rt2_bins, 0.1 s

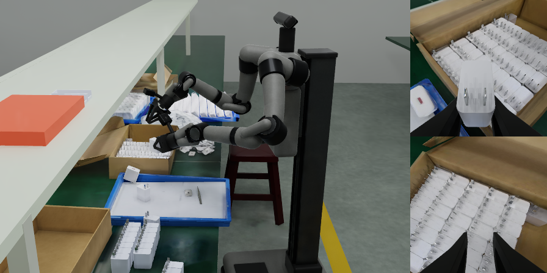R 526 -185 190, 70 21 -69, 28 -96 0, 26. L 490 27 153, 59 -68 -44, -76 -65 -1, 28. Camera 483 1800 835, -9 -93 -34, -99 10 0

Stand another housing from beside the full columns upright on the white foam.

0 140 111 121 128 129 109 177 129 150 127 128 128 129 255
